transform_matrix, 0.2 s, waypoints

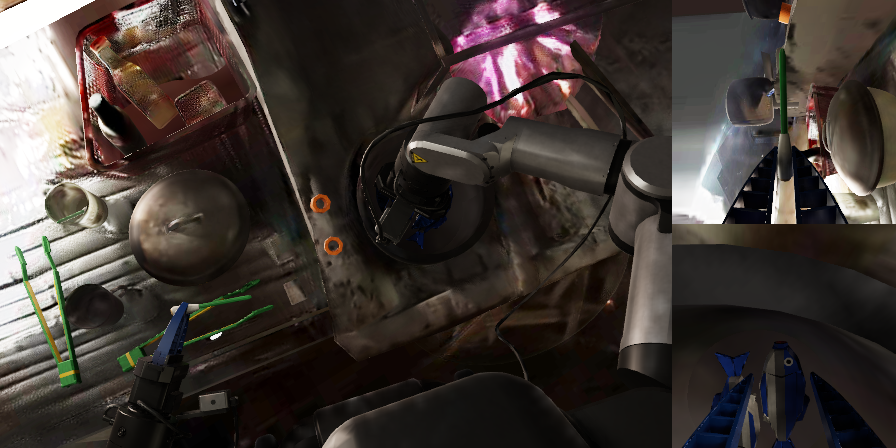R 361 -171 10, -15 18 -97, 75 66 0, 57. L 305 213 116, 83 -56 1, 0 -1 -100, 13. Camera 183 9 1001, 19 -7 -98, -32 -95 0
right matrix: -0.639 0.754 -0.154 0.361 0.732 0.657 0.180 -0.171 0.236 0.002 -0.972 0.010; gripper: 0.057
left matrix: -0.559 0.002 0.829 0.305 -0.829 -0.006 -0.559 0.213 0.004 -1.000 0.006 0.116; gripper: 0.013

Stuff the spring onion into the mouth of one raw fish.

right matrix: -0.633 0.759 -0.153 0.359 0.737 0.651 0.181 -0.170 0.237 0.001 -0.972 0.005; gripper: 0.001
left matrix: -0.557 0.001 0.830 0.304 -0.830 -0.006 -0.557 0.213 0.004 -1.000 0.004 0.117; gripper: 0.000
